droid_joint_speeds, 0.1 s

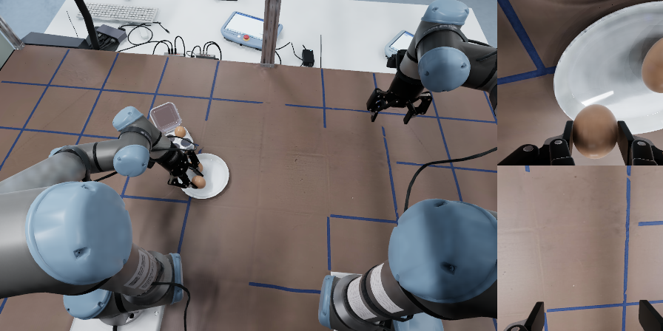R joints 80 -86 91 -90 -95 -8, 515 -354 285, -11 -5 -99, -4 -100 6, 88. L joints -75 -90 -133 -63 63 -55, 368 211 73, -13 -51 -85, 97 -26 0, 43. Camera -18 12 933, 47 3 -88, 9 -100 1

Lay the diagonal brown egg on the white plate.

[0.00, 0.00, 0.00, 0.00, 0.00, 0.00, 0.00, 0.00, -0.04, -0.02, 0.06, 0.00, 0.00, 0.70]
